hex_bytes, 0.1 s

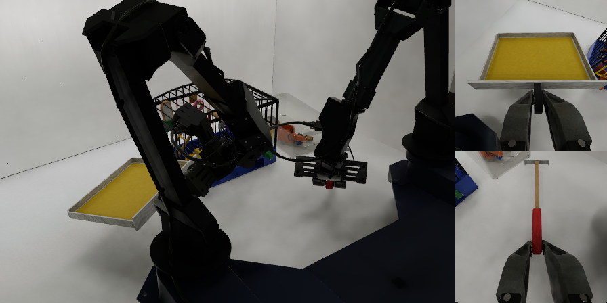R 234 601 902, 22 74 64, 96 -5 -27, 15. L -89 499 728, -67 68 30, 40 0 91, 12. Camera 668, 0 50 87, 100 0 0

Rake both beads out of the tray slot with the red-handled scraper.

7B681B7908977E3757FFF800800800800800800FFF
